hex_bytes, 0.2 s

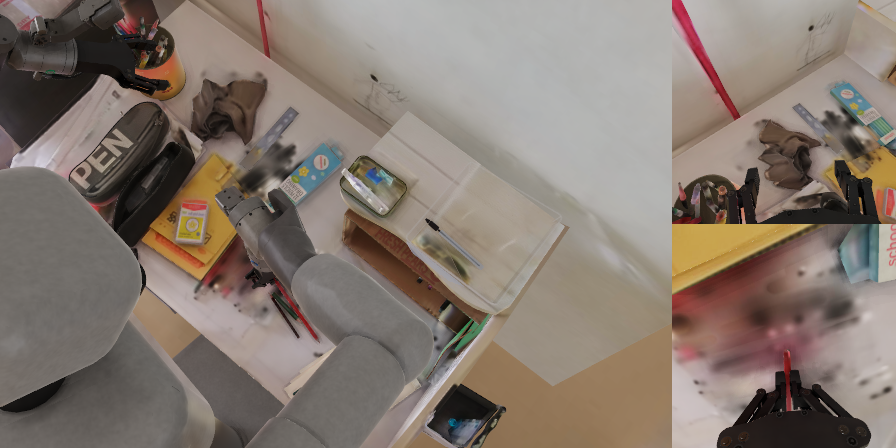R -112 1210 373, 0 100 1, 80 -1 60, 5. L -297 980 668, 76 59 28, 33 1 -94, 72. Camera 1218, 0 93 37, 100 0 0

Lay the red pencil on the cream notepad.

7EC7F278E80D7F6806FFF800800800800800800000
